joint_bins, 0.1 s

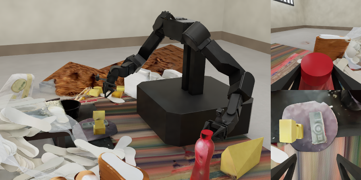R joints -27 25 54 -97 -32 -59 73, 436 -172 236, 39 -5 -92, -15 -99 -1, 76. L joints -40 -26 38 79 39 -17 27, 163 616 281, 91 42 3, 42 -91 1, 53. Camera 909 1684 962, -32 -88 -34, -94 35 0

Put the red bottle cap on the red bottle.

128 128 128 128 128 128 128 196 128 128 128 127 128 128 129 108
